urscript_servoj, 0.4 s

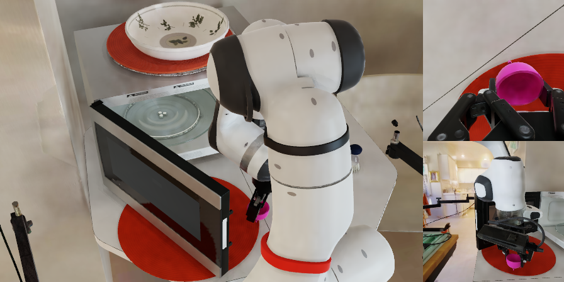R joints 17 16 -19 -146 55 161 -108, 447 -45 53, 13 16 -98, -81 59 -1, 58. Camera -415 246 1028, 76 -16 -63, -21 -98 -1
servoj([0.2902, 0.2766, -0.3344, -2.5540, 0.9527, 2.8166, -1.8879])
rq_move(88)

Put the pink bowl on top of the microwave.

servoj([0.3190, -0.0086, -0.4539, -2.5485, 0.4957, 2.6479, -1.4048])
rq_move(204)
